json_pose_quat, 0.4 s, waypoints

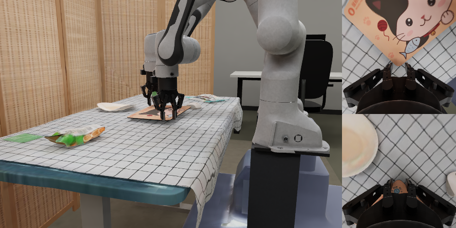R 567 -154 44, 2 -5 -100, -77 -63 2, 38. L 404 110 38, -3 -1 -100, -76 -65 2, 38. Camera 43 1215 286, 30 -93 -20, -95 -30 0
{"right": {"position": [0.567, -0.154, 0.044], "rotation": [0.018, 0.904, -0.428, 0.019], "gripper": 0.038}, "left": {"position": [0.404, 0.110, 0.038], "rotation": [0.008, 0.909, -0.417, -0.011], "gripper": 0.038}}

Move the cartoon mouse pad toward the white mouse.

{"right": {"position": [0.558, -0.137, 0.034], "rotation": [0.001, 0.909, -0.417, -0.001]}, "left": {"position": [0.421, 0.071, 0.035], "rotation": [0.003, 0.909, -0.417, 0.000]}}
